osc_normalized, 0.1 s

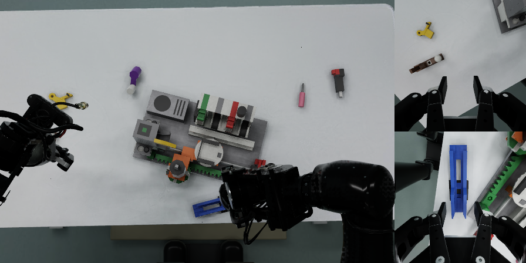R 264 -59 79, 1 0 -100, 97 23 1, 50. L 374 338 203, 18 -1 -98, -59 -80 -10, 44. Camera 186 27 1243, 21 0 -98, -1 -100 0

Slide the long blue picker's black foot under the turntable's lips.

[-0.002, 0.000, -0.034, 0.000, 0.000, 0.000, -0.12, 0.000, 0.000, 0.000, 0.000, 0.000, 0.000, 0.01]
